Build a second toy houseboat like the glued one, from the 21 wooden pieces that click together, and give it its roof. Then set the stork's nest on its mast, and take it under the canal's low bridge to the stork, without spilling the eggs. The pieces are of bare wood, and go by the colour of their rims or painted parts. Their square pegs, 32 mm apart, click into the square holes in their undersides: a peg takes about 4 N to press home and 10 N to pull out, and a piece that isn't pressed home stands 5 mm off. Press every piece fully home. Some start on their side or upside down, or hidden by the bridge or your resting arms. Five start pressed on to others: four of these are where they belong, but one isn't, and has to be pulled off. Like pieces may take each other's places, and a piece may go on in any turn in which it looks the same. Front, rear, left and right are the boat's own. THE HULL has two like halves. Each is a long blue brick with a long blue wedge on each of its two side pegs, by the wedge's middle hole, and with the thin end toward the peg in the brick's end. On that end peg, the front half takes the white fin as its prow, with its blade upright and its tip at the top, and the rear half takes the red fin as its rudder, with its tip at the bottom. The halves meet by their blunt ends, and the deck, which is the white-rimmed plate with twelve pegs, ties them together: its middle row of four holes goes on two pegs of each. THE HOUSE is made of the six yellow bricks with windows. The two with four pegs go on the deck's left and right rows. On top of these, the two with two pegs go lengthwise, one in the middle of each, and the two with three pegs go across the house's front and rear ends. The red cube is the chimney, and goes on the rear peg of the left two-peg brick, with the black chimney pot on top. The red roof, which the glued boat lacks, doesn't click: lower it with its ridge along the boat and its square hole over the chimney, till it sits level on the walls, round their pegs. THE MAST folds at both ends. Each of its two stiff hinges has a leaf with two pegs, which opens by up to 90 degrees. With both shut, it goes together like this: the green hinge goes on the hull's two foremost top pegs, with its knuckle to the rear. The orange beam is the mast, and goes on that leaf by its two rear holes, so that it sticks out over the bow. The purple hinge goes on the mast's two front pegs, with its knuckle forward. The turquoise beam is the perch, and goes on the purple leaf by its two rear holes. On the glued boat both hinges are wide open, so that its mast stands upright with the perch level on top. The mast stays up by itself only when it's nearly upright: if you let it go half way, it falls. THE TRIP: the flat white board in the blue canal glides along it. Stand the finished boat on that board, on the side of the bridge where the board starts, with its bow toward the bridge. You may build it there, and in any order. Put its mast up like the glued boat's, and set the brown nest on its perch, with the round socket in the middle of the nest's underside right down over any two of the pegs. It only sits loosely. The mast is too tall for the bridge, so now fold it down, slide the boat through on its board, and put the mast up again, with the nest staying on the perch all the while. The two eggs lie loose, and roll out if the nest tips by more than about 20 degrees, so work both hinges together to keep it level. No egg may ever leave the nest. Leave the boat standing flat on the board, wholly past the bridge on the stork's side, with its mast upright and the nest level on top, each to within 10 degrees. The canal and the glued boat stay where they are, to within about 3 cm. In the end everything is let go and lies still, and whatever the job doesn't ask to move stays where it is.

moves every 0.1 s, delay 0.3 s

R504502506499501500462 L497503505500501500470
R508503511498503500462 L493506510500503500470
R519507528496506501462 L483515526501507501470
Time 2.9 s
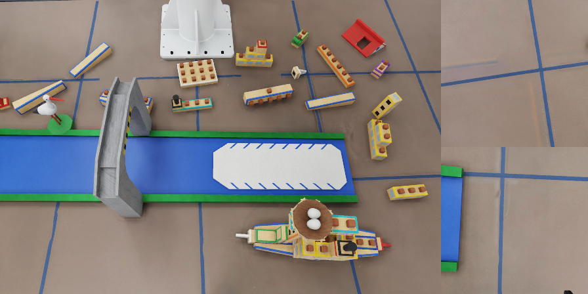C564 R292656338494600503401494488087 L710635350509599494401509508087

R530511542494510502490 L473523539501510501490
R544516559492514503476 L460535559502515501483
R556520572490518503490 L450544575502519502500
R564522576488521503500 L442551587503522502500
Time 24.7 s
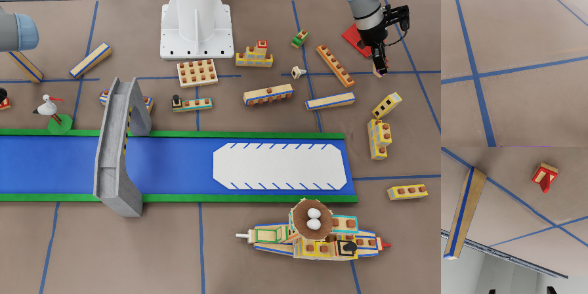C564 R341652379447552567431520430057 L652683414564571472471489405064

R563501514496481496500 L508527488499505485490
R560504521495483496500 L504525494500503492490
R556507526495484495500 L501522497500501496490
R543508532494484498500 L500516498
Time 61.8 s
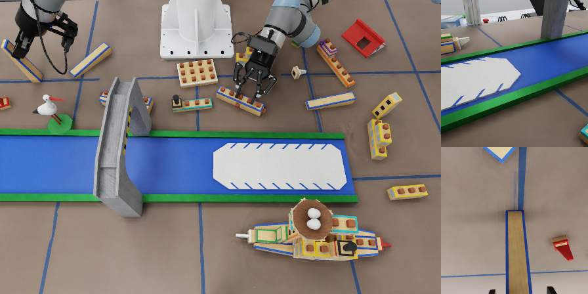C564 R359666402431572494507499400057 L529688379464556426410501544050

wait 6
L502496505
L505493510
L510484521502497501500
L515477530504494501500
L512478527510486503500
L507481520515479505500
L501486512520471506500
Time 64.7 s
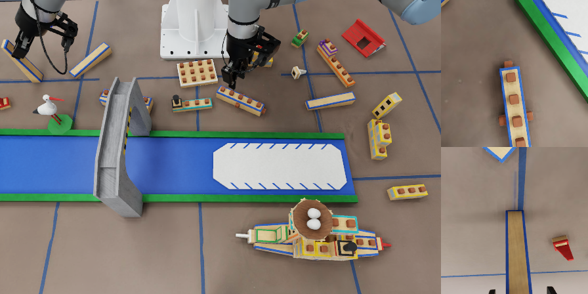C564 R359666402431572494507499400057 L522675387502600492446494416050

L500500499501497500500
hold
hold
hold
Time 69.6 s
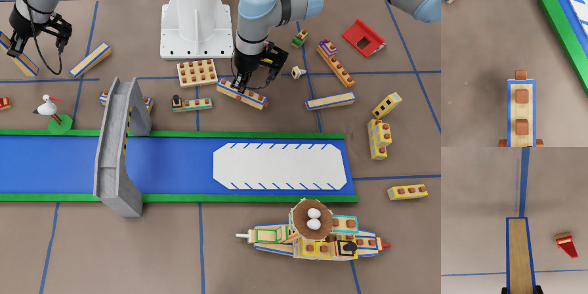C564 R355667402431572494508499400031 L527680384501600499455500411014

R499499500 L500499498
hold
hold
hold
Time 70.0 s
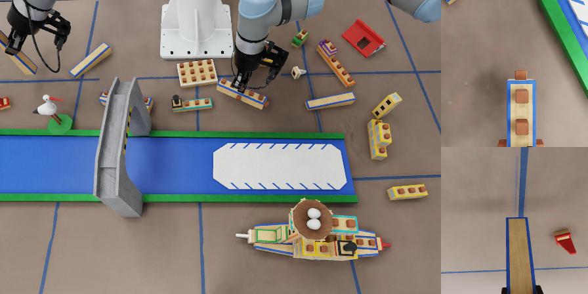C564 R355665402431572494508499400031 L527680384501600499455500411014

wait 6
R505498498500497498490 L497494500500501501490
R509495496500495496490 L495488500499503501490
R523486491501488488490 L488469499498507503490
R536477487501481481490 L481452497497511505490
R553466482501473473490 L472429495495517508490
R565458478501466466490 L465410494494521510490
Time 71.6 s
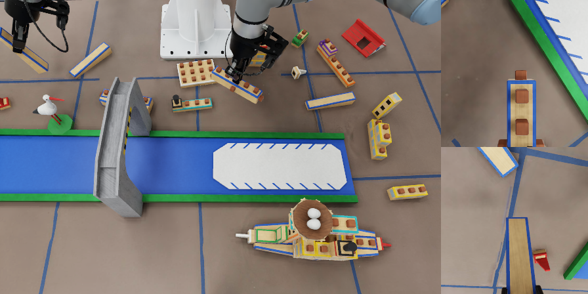C564 R368657398455587480533496406031 L520661382493600496442493419014

R581443474500459459490 L419415487485551523490
R585440473500456456490 L412433486484556525490
R585439473500455455490 L407455485482559526490
R585438473499455455490 L405473485482560527490
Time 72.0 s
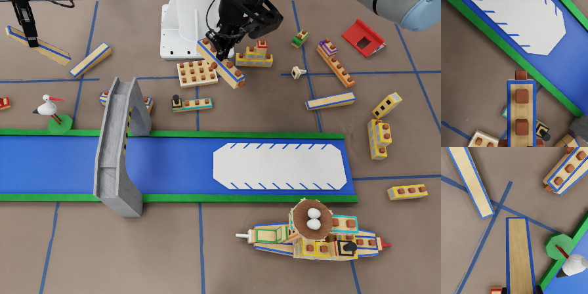C564 R384648393488596474555485418031 L507638380480598492424479439014

R584437474498455455490 L404487485482561527490
R583437474498455455490 L404496485482561527490
R576448471498459460490 L406502486482561527490
R569460469498464466490 L408506486482560527490
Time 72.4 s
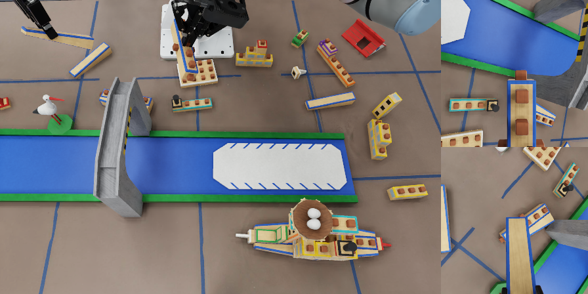C564 R405635387532593480570463439031 L485626376456590495412456483014

R552477470498474476490 L417509488484555525490
R537492473499483485490 L426510489485549522490
R523498481499490492490 L443509492488538517490
R513501487499495496490 L457507494491529513490
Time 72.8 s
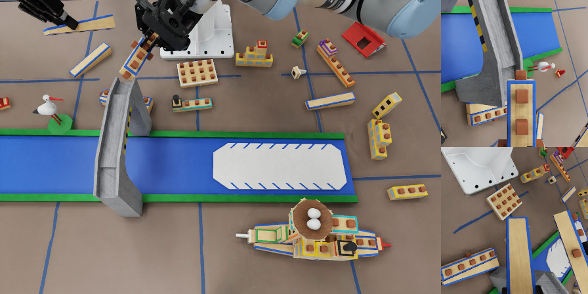C564 R424623381566575496569438463031 L462626372438578510428439533014

R507501493500497498490 L473504496494518509490
R503500496 L484502498497511505490
R501499498 L492500499498506503490
L496500500499503502490
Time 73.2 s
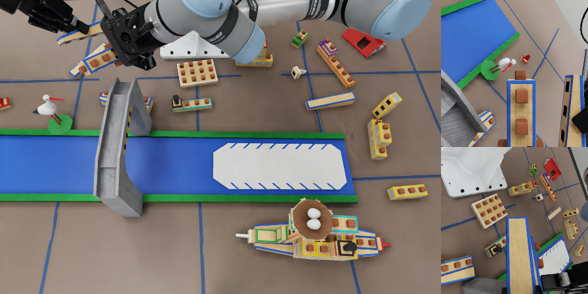C564 R431622376573569504567431471031 L446629369433569525456435562014

L498499500
hold
hold
hold
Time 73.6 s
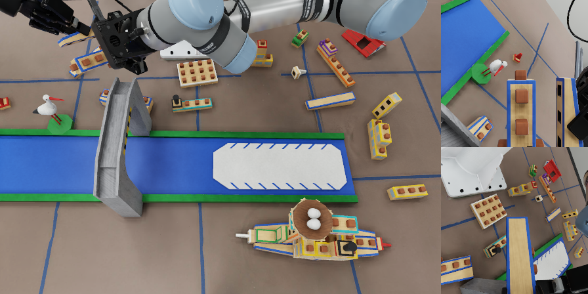C564 R432622375573568504567431471031 L444629369432568528461435565014

hold
hold
hold
hold
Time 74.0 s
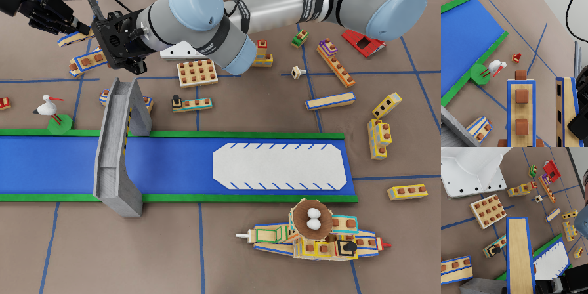C564 R432621375573568504567431472031 L444629369432568528461435565014

hold
R502502498
R504505497499500501490
R505507495
R506509494
R505508494
R504507494
R503506495
R502505496
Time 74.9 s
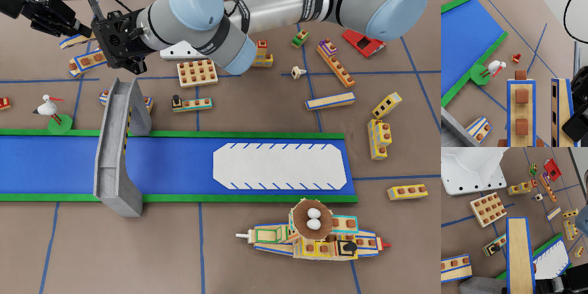C564 R433622374573569504567431472031 L444629369432568528461435565014

R502504497
R501502499
hold
hold
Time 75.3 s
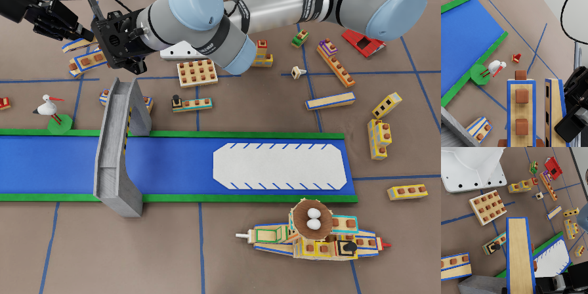C564 R433624373572569504567431472031 L444629369432568528461435565014

hold
R501502499
R502503497
R503505495
R503506494
R503506494
R503506494
R502505495 L499499502
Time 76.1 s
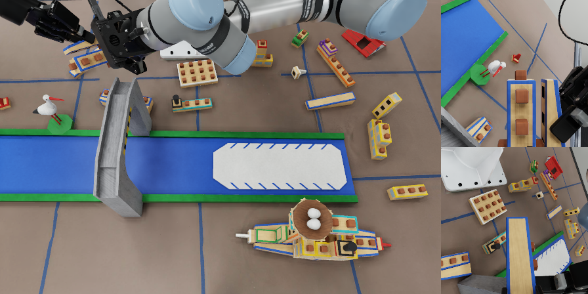C564 R434625372572569504567431472031 L444629368432568528461435565014

R502504496 L499498502
R501503497 L499499502
R501503498 L499499502
R500502499 L499499502
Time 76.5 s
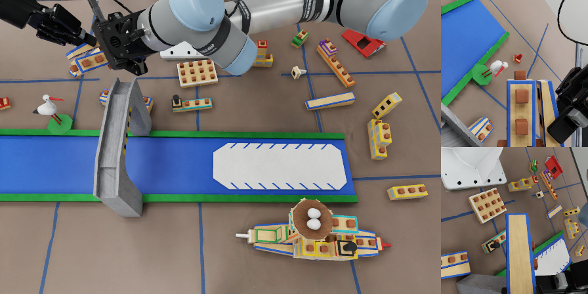C564 R435626371572569504567431472032 L444629368432568527461435565014

R500502499 L499499502
R500502499 L498498502
R500502499 L498498502
R500502499 L498498502
L498498502
L498498502
L498498502
L498498503
L498498503
L498498503
L498498503
L498498503
R500501499499501501490 L498498503
L498498502
R500501499498502501490 L498498503
R500501498498503501490 L498498503
R500501498497503501490 L498498503
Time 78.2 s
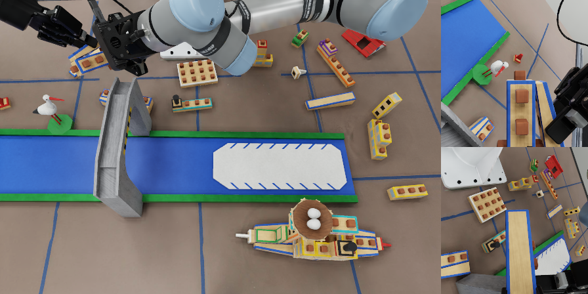C564 R435626371572569504567431473031 L444630368432568527461435565014

R500501498496504501490 L498498503
R500501498496504501490 L498498503
R500501498495505502490 L498498503
R500501498495505502490 L498498503
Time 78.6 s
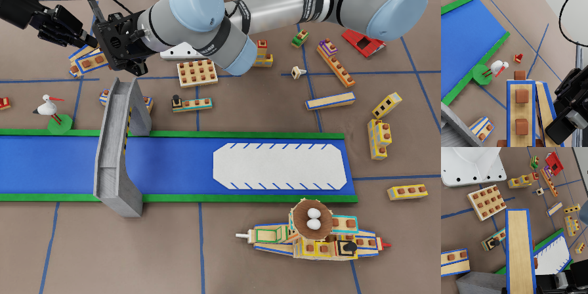C564 R435626371572569501567431473031 L444630368432568527461435565014

R500501498495505502490 L498498503
R500501498495505501490 L499498503
R500501498495504501490 L498498503
R500503497496504501490 L498498503
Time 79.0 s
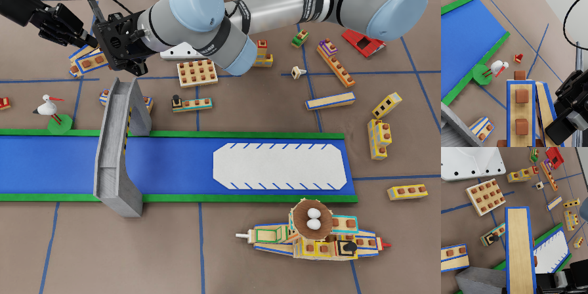C564 R435626370571570496567431473031 L444630368432568527461435565014

R501504497497503501490 L498498503
R501505495498502501490 L498498503
R502506494 L498497503
R502506493 L498497503
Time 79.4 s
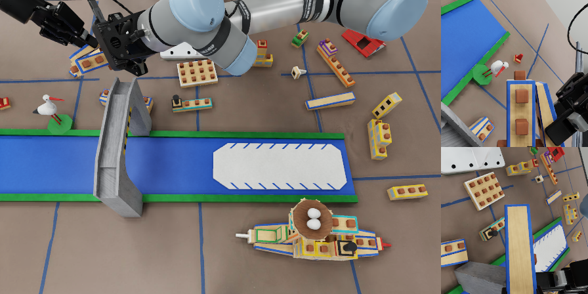C564 R436626370571570491566430474031 L444630368432568527460435565014

R503507493 L498496504
R502507494 L497496505
R502506494 L497495505
R502506494 L497495505
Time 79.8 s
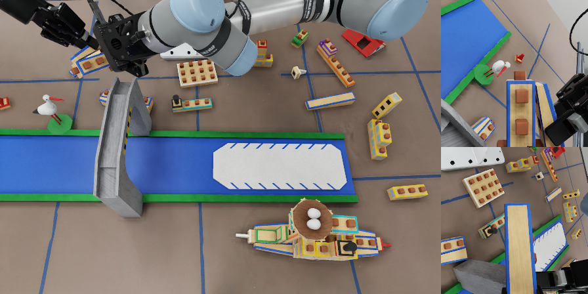C564 R436627370570570490566430474031 L445630367432569527460435565014

R502506494 L497495505
R502506494 L497495505
R502506495 L497495505
R502505495 L496495506
R502505495 L496495506
R502505495 L496495506
R502505495 L496495506
R501505495 L496495506
R501505496 L496494506
R501505496 L496494506
R501505496 L496494506
R501505496 L496494506
R501504496 L496494506
R501504496 L496494506
R501504496 L496494506
R501504496 L496494506
R501503497 L496494507
R501503497 L496494507
R501503497 L496494506
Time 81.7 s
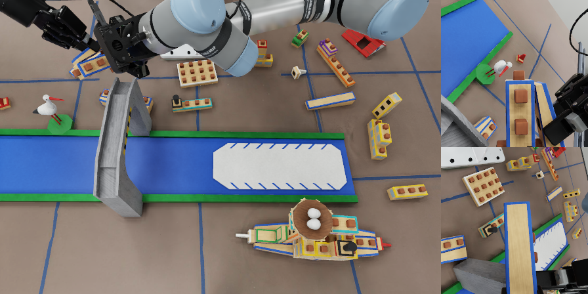C564 R436628369570570490566430474032 L445631367433569527459435565014

R501503497 L496494506
R501503497 L496494506
R501503497 L496494507
R501502497500502501490 L496494507
R500502498 L496494507
R498499500498504502490 L496494506
R497496502497506502490 L496494507
R495494504496508503490 L496494506
R494493506495509504490 L496495506
R493492507494509504490 L497496505
R493491508494509504490 L497498504
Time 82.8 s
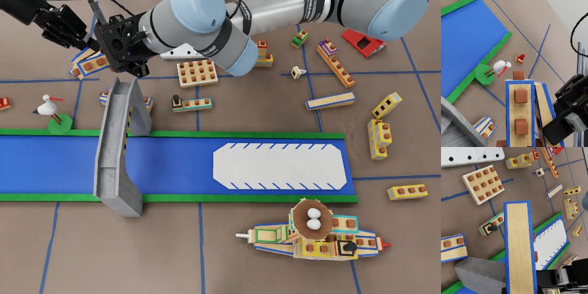C564 R436627369569571487566430473032 L445630367432569527460435565014

R494492507495508503490 L498499503
R495493506496506502490 L499500502
R496495504498504501490
R498497503
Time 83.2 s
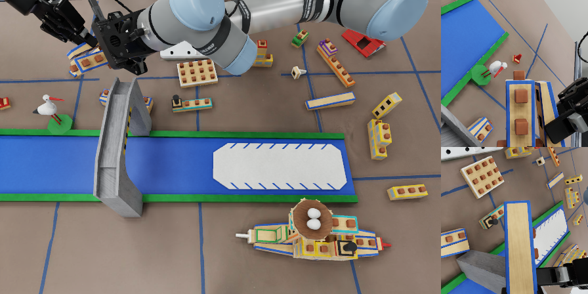C564 R435626370566572479566431471032 L444629368432568527461435565014

R498498502
hold
hold
hold
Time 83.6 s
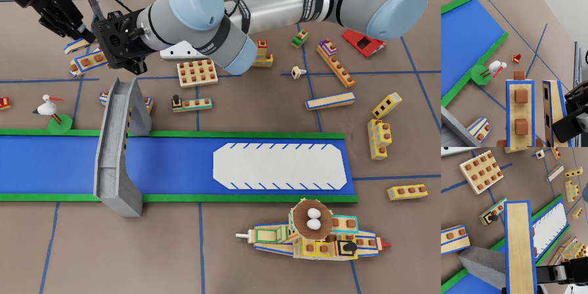C564 R434624371564572474566431471032 L444629368432568528461435565014

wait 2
R501501499499501501490
R502502498498502502490
R502504496498503503490
R503505495498503503490
R503505495499502502490
R504504495
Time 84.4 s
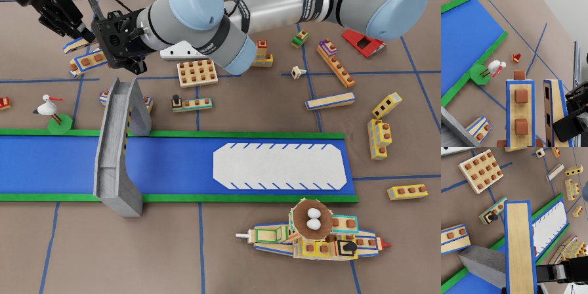C564 R434624372563572473566431470032 L444629369432568528461435565014

R503503496
R503503496
R502503497
R501502498
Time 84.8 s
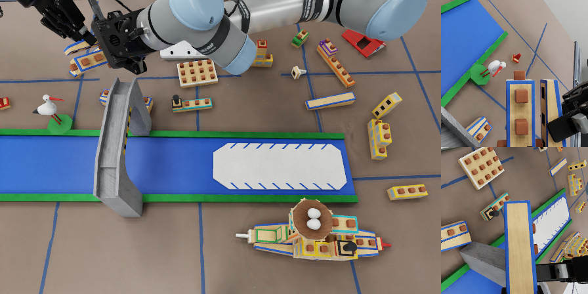C564 R434625371562573471567432470032 L444629369432568528461435565014

R501502498
R501501499
hold
hold
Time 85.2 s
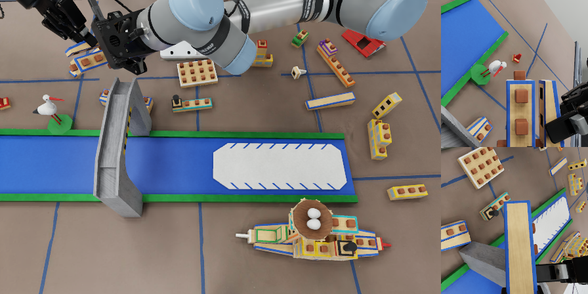C564 R435626370561573471567432470032 L444629368432568528461435565014

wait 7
R500501499
R500501499499501500490
R499501499
hold
hold
R499500499
hold
hold
R501501499
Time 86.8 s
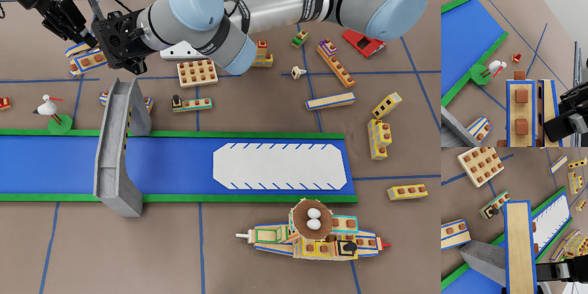C564 R434626370561573470567432469032 L444629368432568528461435565014

R502502499
R502502499
R502502499
R501501499
R501501499
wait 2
R501501499
R501501499499500501490
R502503497
R503504496
R503504496
R503505495
R503504496
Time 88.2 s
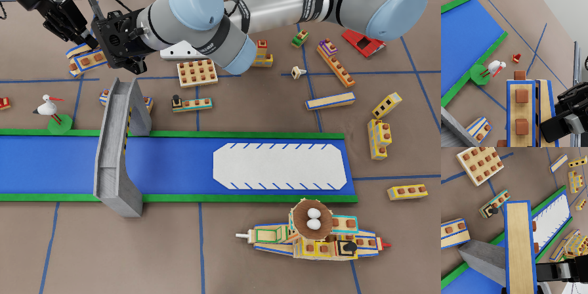C564 R435626369561573470567432470032 L444629369432568528461435565014

R502503497
R502502498
R501501498 L499498501
L499498502
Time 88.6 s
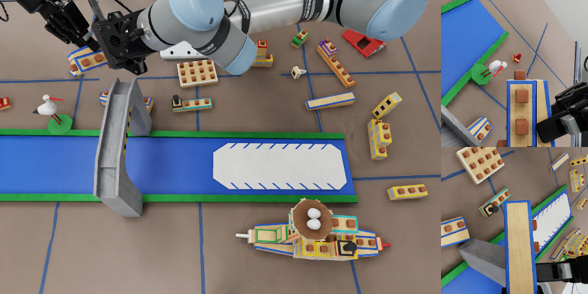C564 R436628368561573469567432470032 L444629368432568528461435565014

L498498502
L498498502
L498498502
L498497502
L498497502
L498497502
L498497502
L498497502
L498497502
L498497502
R501500500500500500520 L498497502
R501500500500500500520 L498497502
R501500500500500500520 L498497502
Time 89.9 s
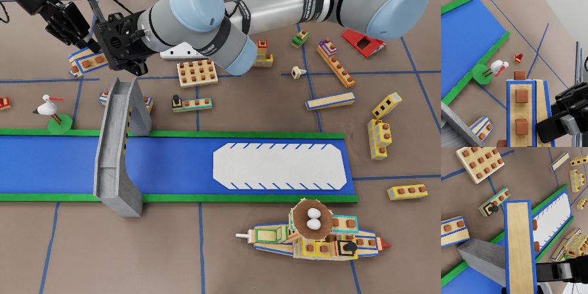C564 R436628368561573469567432470032 L444630368432568527461435565014

R501500500500500500520 L498497502
R500500500500500500514 L499498502
hold
hold
